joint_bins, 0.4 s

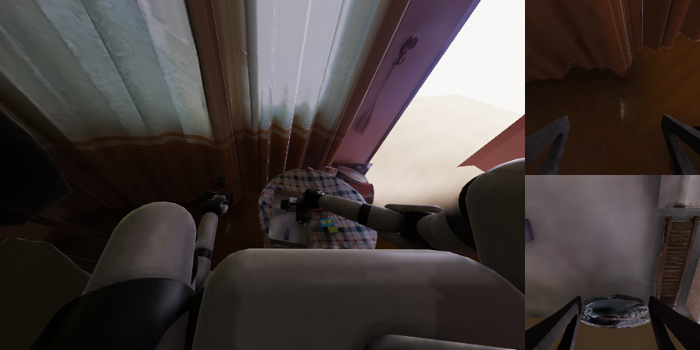R joints -24 33 -59 -92 -26 52 -54, 435 -134 38, -1 1 -100, 99 -16 -1, 64. L joints 17 16 2 -109 -4 42 -3, 529 283 78, 71 14 -69, -3 -97 -22, 89. Torso joints 508. Base. Camera 65 61 722, 70 0 -72, 0 -100 0

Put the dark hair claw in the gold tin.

128 128 128 128 128 128 128 217 128 128 128 128 128 128 128 254 128 128 128 128
